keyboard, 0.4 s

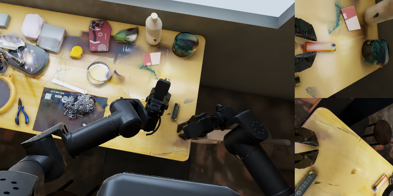R 144 913 22, -46 87 -20, -39 0 92, 11. L 67 912 210, 23 79 57, 93 0 -37, 28. Camera 928, 0 98 19, 100 0 0

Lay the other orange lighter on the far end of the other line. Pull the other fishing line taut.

R> d1 r1 s1 x11 L> r8 x28
